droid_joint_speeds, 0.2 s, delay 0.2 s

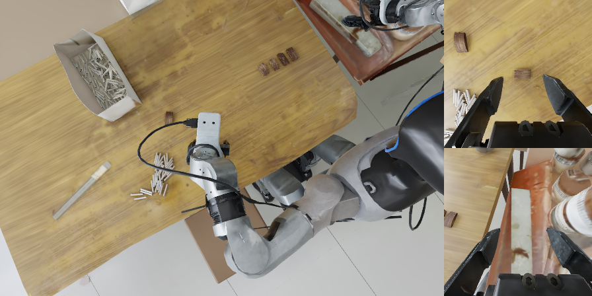R joints -43 -69 10 -2 90 70 -18, 354 -232 58, 66 14 -74, 21 -98 1, 76. L joints -59 114 -54 -19 -75 53 -35, 237 270 38, 35 -23 -91, -55 -84 0, 62. Camera 116 299 742, 14 -7 -99, -50 -87 -1

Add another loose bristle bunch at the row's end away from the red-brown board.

[0.00, 0.00, 0.00, 0.00, 0.00, 0.00, 0.00, 0.07, 0.18, 0.02, -0.24, -0.07, -0.07, -0.37, 0.25, 0.29]
